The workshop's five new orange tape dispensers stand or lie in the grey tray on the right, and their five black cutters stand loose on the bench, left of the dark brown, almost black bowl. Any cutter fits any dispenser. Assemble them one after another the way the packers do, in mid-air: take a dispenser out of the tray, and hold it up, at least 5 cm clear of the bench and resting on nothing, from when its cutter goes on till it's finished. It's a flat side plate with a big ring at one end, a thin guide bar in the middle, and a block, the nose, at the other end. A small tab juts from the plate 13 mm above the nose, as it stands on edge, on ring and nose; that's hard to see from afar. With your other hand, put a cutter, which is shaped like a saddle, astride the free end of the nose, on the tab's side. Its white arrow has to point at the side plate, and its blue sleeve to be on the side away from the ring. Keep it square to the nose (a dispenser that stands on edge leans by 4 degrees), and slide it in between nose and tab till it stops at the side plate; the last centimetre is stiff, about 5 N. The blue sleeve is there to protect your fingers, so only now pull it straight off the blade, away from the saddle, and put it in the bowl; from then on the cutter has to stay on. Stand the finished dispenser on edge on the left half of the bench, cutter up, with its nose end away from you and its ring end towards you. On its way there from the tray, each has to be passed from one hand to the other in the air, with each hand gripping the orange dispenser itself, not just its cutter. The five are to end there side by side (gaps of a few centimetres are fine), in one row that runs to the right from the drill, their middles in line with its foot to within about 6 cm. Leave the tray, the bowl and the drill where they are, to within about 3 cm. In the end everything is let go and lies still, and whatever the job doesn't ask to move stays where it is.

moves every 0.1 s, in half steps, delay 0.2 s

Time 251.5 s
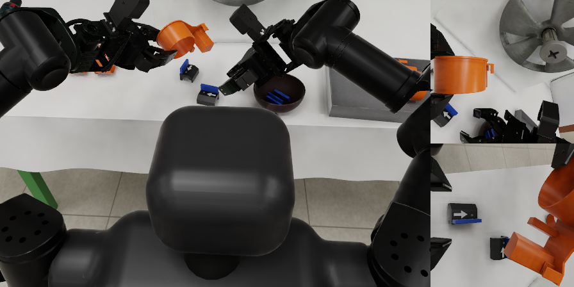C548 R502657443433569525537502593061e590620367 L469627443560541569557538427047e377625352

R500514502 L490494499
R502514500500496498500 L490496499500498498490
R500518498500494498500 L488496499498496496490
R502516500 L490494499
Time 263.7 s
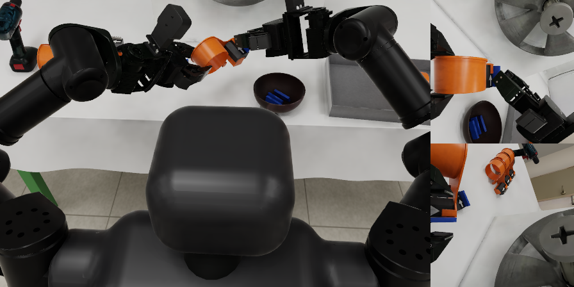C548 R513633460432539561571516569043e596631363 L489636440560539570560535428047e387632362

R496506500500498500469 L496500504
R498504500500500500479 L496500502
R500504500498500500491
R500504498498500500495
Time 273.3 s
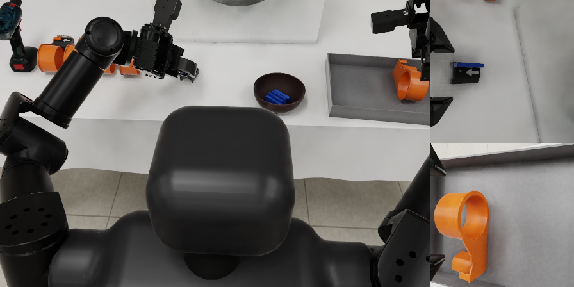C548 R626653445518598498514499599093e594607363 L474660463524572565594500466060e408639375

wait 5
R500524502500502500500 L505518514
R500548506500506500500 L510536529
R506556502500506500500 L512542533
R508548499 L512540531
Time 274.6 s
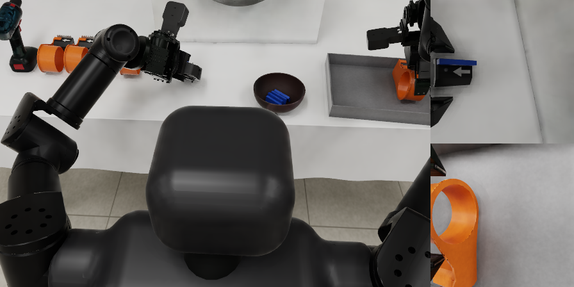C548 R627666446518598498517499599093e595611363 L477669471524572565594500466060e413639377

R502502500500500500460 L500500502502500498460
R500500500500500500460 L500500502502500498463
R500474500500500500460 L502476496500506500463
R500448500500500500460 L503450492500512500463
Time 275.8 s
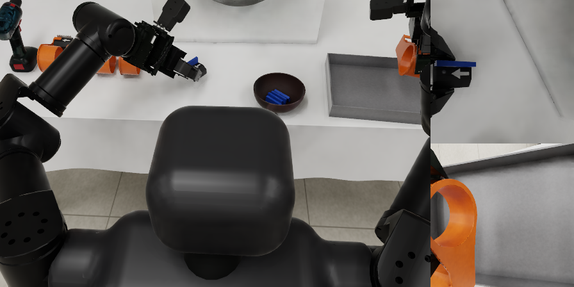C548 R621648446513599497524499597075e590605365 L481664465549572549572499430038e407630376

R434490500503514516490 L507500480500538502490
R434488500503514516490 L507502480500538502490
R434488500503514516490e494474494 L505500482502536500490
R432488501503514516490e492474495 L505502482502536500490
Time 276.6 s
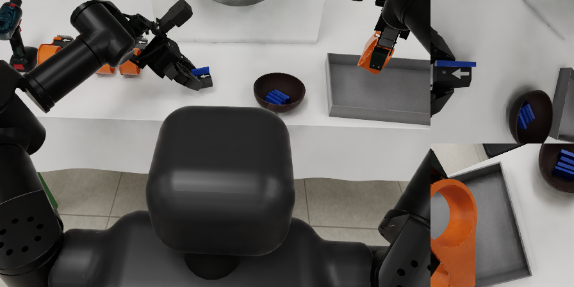C548 R594645446491600501545503589075e591598362 L485664455568572515522500403038e405623375

R430486503503514516490 L507502483502536500490
R430486503503514516490 L509500481502536500490
R430486503505514516490 L509500481500536500490
R430488501505514514490 L509500481500536500490
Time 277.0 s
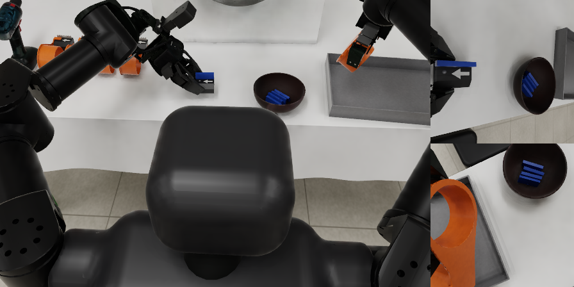C548 R581643447480598504555507583075e589597362 L487664451569572496493500400038e409623377

R430488501503514516490 L507518487500528500490
R428488501501512516490 L504538494500520500490e531530508
R430490501503514516490 L500540496498510500490
R430490501503514516490 L504526498
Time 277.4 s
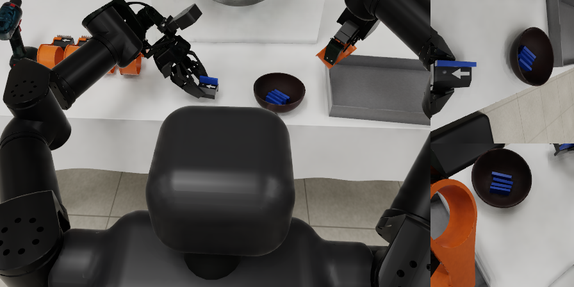C548 R567641447471595510563511577075e587596363 L488665447566573480470501405038e416624380

R430488499503514516490 L502510500500500498514
R428486501503514516490 L502502500500500498514
R428486499503512518490 L500500500500500498512
R428488501503514518490 L500500500500500498505
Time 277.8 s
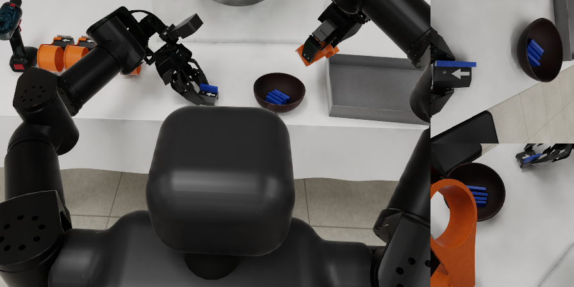C548 R554640447463592516570516569075e584597365 L489670447565572477467500405043e418628380

R430486501501514518490e481506509 L492476503
R426484499501512518490e480500507 L484450505
R432484501503514516490 L481434509504498500500
R430486499503514518490 L481434509
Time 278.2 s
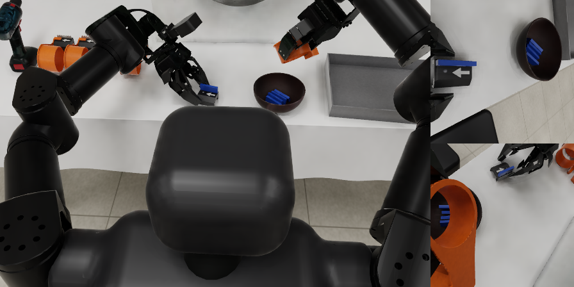C548 R540638448456587522575523562075e581599367 L488668447565572476467499406051e418627380

R432486499501514520490 L494436500512496497519
R434486498501514520490 L506436498522490497518
R440488498501512516490 L513440487530490498513
R444488496501510516490 L521444481534490498500
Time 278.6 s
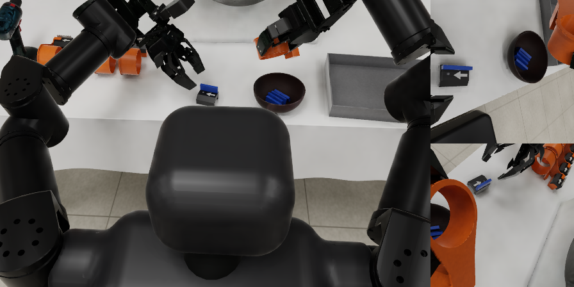C548 R527637448450581530579529554075e579601369 L485655448566573484471505404061e413621379

R454488499501508514490e516504495 L522446476532490498500
R464492498501506510490e519492491 L522446476532490498500
R482500499500508502490 L523446478534490498500
R482502497500506504490 L521448479534490498500
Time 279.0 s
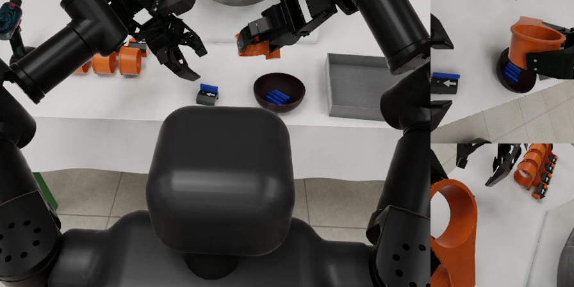C548 R516634448444575535579537548075e579606370 L488645446568573508481528406069e401617373

R484498499500504506490 L521448479534490500500
R486496499 L521446479534490500500
R492496499 L515466483520496499500
R490496499500502502490e508490495 L513472485516496499500e494504496
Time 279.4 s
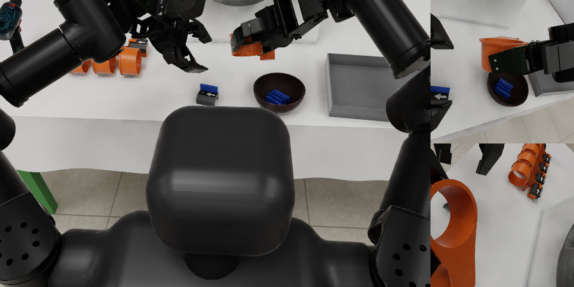C548 R513635448444574537581539545075e581606369 L492634443566568531490550414069e395615369

R488496499e508490493 L511470491520490499500e496504496
R494496498502502502490 L517466485520494499500
R498496500 L507482489512498499500
R498498498 L506484494510498499500
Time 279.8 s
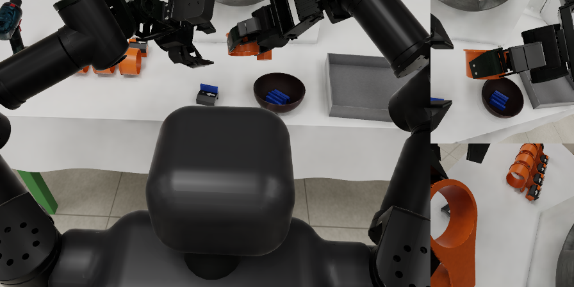C548 R510634448444573538581539544075e582605369 L495628441565562544495562421069e393614368

R496496500 L506482496510496499500
R494494500 L507482491510496499500
R494494500500500504490 L507482491510498499500
R494494498 L507484491510498499500
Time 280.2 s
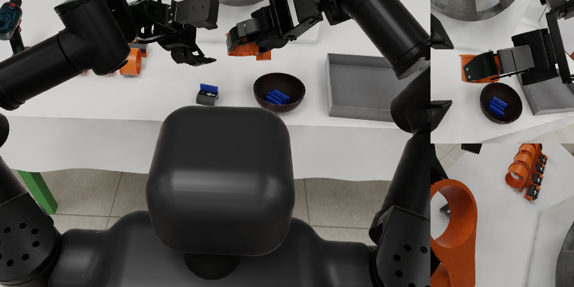C548 R510635448444573539581539544075e583606369 L496625441563558551497567426069e393613367

R494496498 L506484496510498497500
R496494500 L508486493508498499500
R496494500 L504492496
R496496500 L504494496
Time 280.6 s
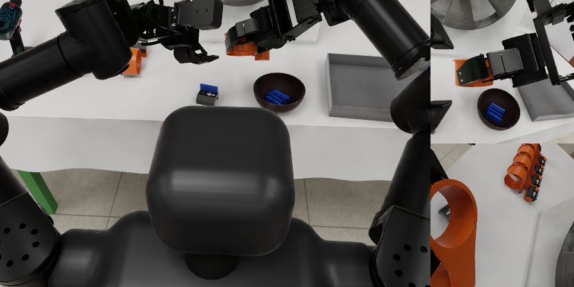C548 R509634448443572539580540544075e583606369 L497622440563555556499572430069e393613367

R498496500 L502496498
R498496500e504492496
R498496498
R500494498
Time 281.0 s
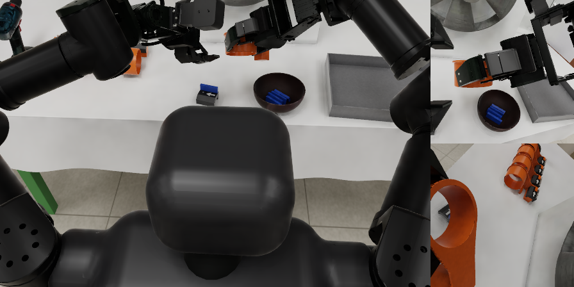C548 R509634448443572539580540544075e583606369 L497622439562554556499572431069e393613367

R500496500
R500496500
R500496500
R500496500
R500496500
R500496500
R500496500
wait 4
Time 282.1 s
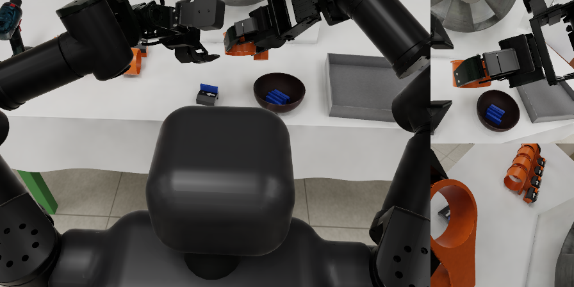C548 R509634448442572539580541544075e583605368 L497621439562554556499573431069e393613368

L513516515502500498500
L526532530504500498500
L528544532
L528540530
L522528525
L515524519
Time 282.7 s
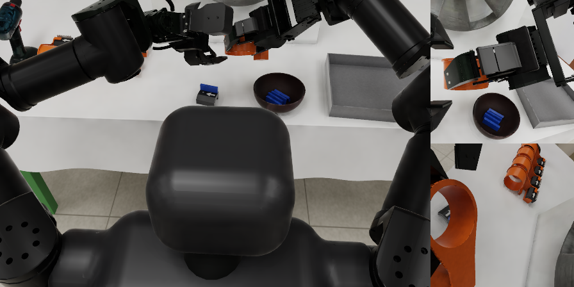C548 R509634448442572539580541544075e583605368 L502626444563552558500574433069e397615370

L507514512500498500460
L502508506498498500460
L500506502498500500460
L498504502500500500460
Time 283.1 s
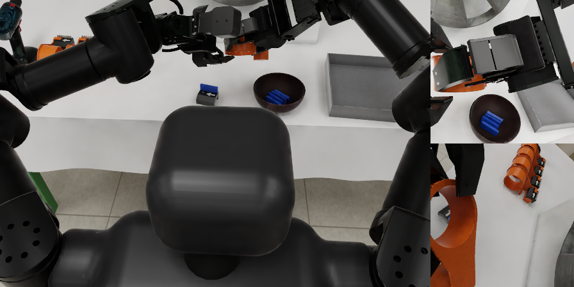C548 R509634448442572539580541544075e583605368 L506629447563552558500574433053e400616372

L498504502500500500460
L498504502500500500460
R498500498500502500519 L498504502
R500500500500502500519 L498504502
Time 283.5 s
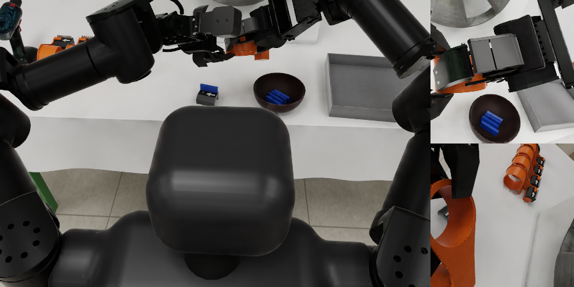C548 R509634448442572539580541544075e583605368 L506629447563552558500574433047e400616372

R500500498500500500516 L498506502
R502502500500500500507
R517484491 L482498499496494494490
R533466480 L466496496491488489490
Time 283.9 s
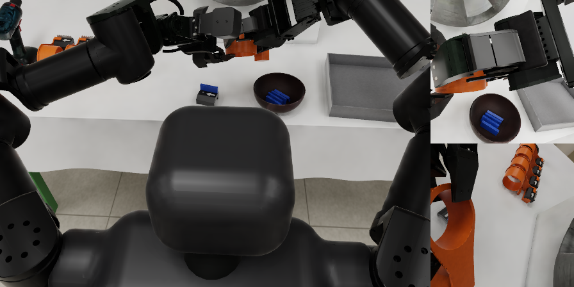C548 R509633448442572539580541543093e584605368 L506629447563552558500574433047e399617372

R542456475502500498500 L458494495491488485490
R540458475502496498500 L459492493493488484490
R515498485508484495467 L458494495491486485490
R494534496516476493467 L461494493491488485490
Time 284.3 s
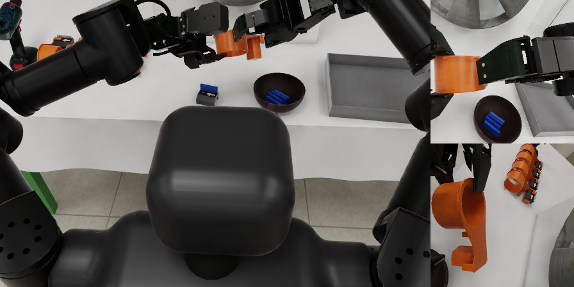C548 R514626444442572539580541544093e587603366 L499629447563550560511570429047e395619370

R480560497515472491474e506522504 L459494493491488485490
R478558498515470491491e508518501 L457494493491488485490
R482562499517470489500 L459492493493488484490
R480562501517472491500 L460494495491488485490e481526483
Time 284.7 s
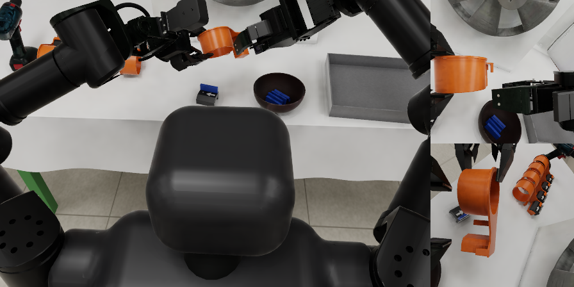C548 R513632442438570535572532562062e589605365 L490628445562547562526563426047e390623366

R478560499517472491500 L459496493491488485490e483526483
R478562499515470491500 L457494493491488485490
R482560499513474491500 L457494493491488485490
R486554499513478491500 L458492495493486484490
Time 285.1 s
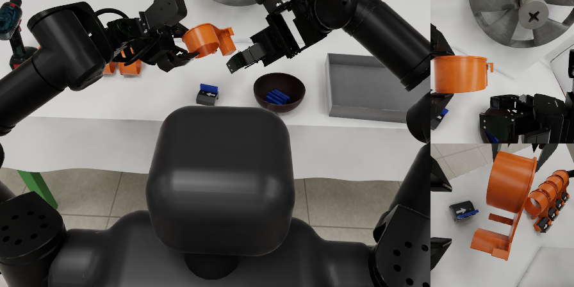C548 R508643443435569531558519580061e590610366 L482628444562545565539554426047e386627362

R488544499512480493500 L464496494493488486490
R490540499508484493500 L468496494493492488490
R494534500506488494500 L474496496493492490490
R494528498506490496500 L478494498495492492490
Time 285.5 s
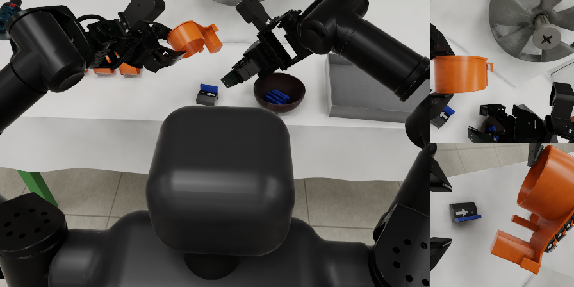C548 R504652443433569527544509589061e590613366 L474627443560542568550545427047e382629358

R492524499504492498500 L482496497498496494490
R494522498504492498500 L482498499498496494490
R498516500 L492498499
R498516498502496496500 L494496498498498496490
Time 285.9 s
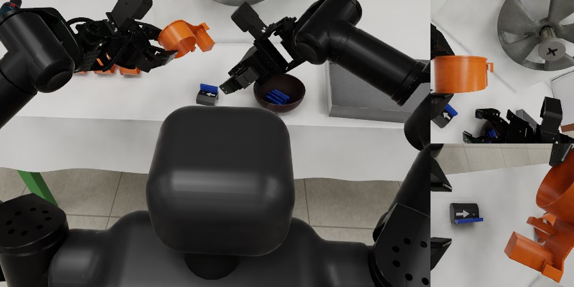C548 R502656443433570525538504592061e590615366 L469626443559541569556541428047e379630355

R498516500502494496500 L490496497498496496490
R496514498 L490498499
R496514500502496498500 L490498499498498496490
R496516500504494498500 L490498497496498494490
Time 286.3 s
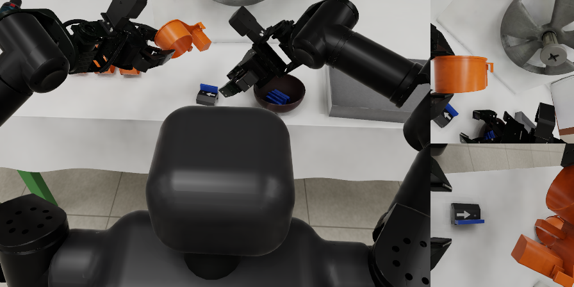C548 R502658443433570523535502594061e590615367 L468626443559541570559538428047e378631354

R498516498 L490496499e500510498
R500510498 L496496500e502508502
R500506500
R500506500
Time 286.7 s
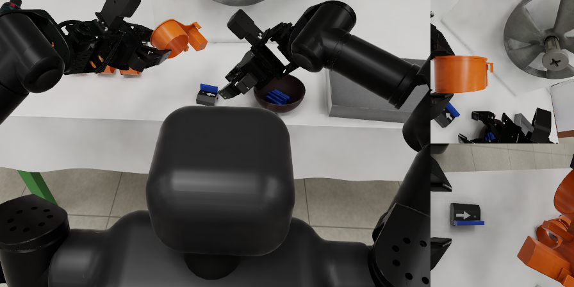C548 R501659443433570523532500595061e590616367 L466626442559541570561535429047e378631353

R500506500
R500506500
R500506500
R500504500
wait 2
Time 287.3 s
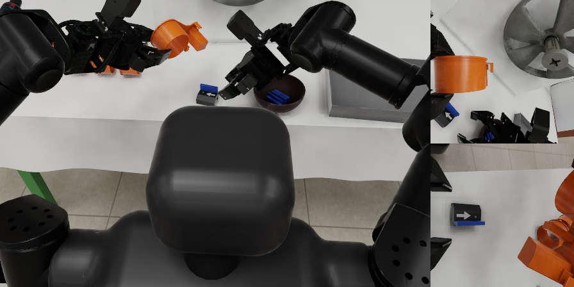C548 R501660443433571523532500595061e590616367 L466626442559541570560535429047e378632353

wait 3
R486520505
R473538512500504500500
R467544510
R467534510
R475524510
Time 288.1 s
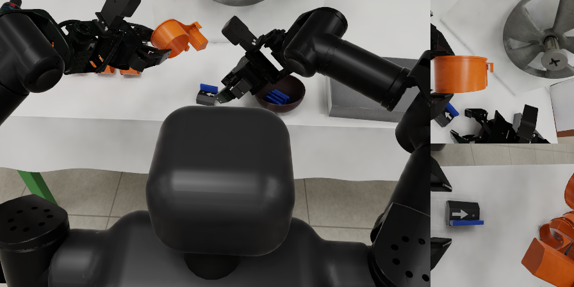C548 R498665444433571524533500594061e587618369 L466626442559541570560535429047e378632353

R482518507
R492508505500500500460
R498502500500500500460
R502500500500500500460
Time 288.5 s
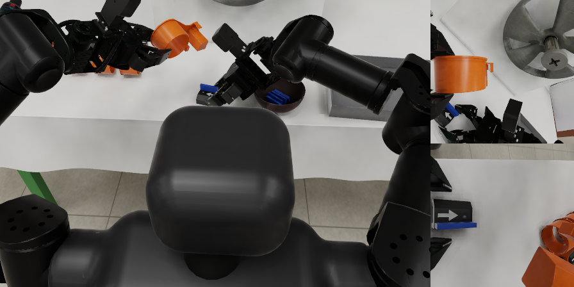C548 R493669446433571523533500594056e583621371 L466626442559541570560535429047e378632353

R500500500500500500463
R502474500500500500463 L512502499502488500490
R504450500500500500463 L524504498502474500490
R512434503500504506490 L550512493500476500490
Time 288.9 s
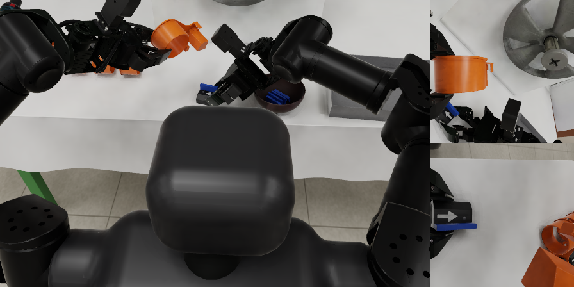C548 R493669446434571523533500594038e583620371 L466626443557540571562535430047e379632354

R520436505499506508490e517494491 L564518494500480500490
R540450505499510510490e531506486 L558522496500478498490
R546456505497514516490 L548524497500476498490e544508533
R556466504495516516490 L538526497500490500490e519502515
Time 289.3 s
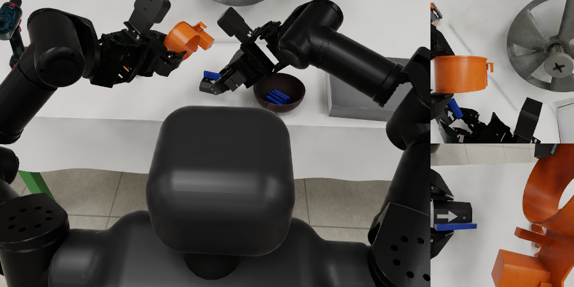C548 R496658446432569524536502593038e585617369 L475628442543539581575536444047e389636364

R556466504497514516490 L532524496500504502490
R556466504497516518490 L524516496502510500490
R553468506495516520490 L522514497500514498490
R532478504497510514490 L510510497500508500490
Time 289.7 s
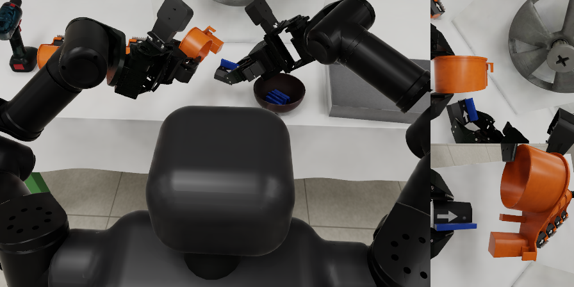C548 R507651447427561530545510589038e593619365 L482632442539539584577535448047e394637368

R526478506497512512490 L504504500502504500490
R524476504497514516490 L508506499502506500490
R526478506497514516490 L506508500500506500490e489494493
R516488503499508508490 L502506498e490492495
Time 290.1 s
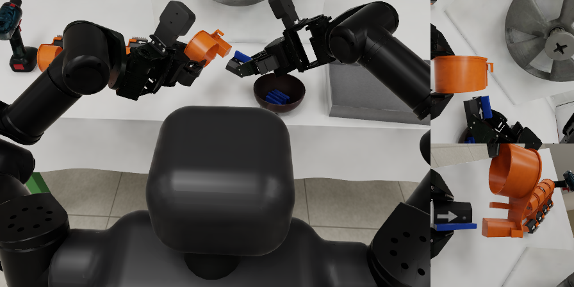C548 R514647448424554535551518584038e599621361 L485633441545538581574535443047e394639367

R510484503499510510490 L504504500502508502490
R508482503497512516490 L508504499502516500490
R510486505497512516490e509526491 L506506498500516500490
R506490504499508510490e504520496 L502508498500508500490
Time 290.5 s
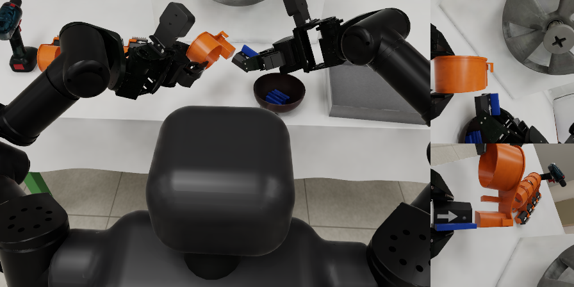C548 R517644449422548541556524579038e602624359 L486634441550538578570535438047e392638366

R502486502497508512490 L504508500500508500490
R504482506497512514490 L508510497500514500490
R507484508497514516490 L506510500500514500490
R504488504497510510490 L504508500500508502490
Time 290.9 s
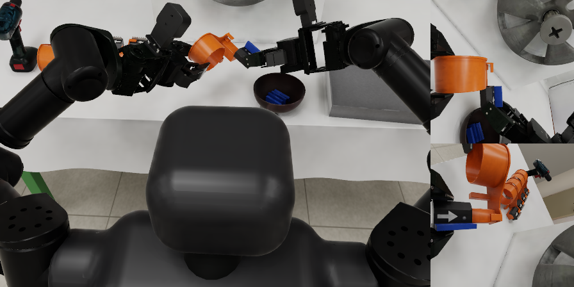C548 R518642451421542546560531574038e603628357 L487635441557538573564535432047e390638364

R504494500 L500506500
R502494498
R502496498
R502496500
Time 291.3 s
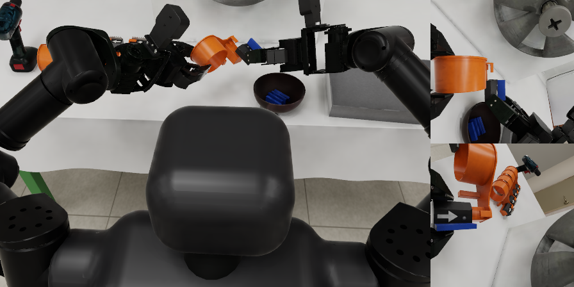C548 R518641452422538549562536570038e604630356 L488636441560538570561535429047e388637363

R502496500
R502496500
R502496500
R502496500
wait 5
R498504502502500496490
R498508502501500492490
R494508500
R490506499
